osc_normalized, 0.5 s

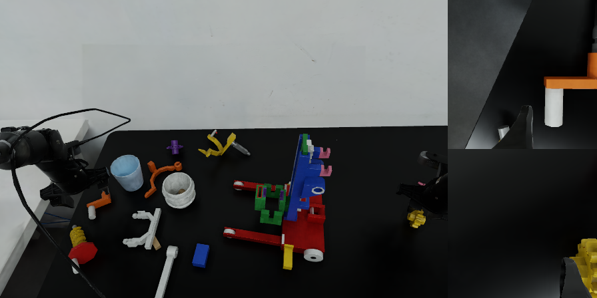R 347 -404 54, 23 -12 -97, -47 -88 0, 32. L 404 380 72, 17 3 -98, 39 -92 4, 78. Camera 20 25 635, 68 3 -73, -1 -100 -4

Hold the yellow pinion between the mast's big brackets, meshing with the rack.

[0.001, -0.001, -0.022, 0.000, 0.000, 0.000, 0.37, 0.000, 0.000, 0.000, 0.000, 0.000, 0.000, -0.57]
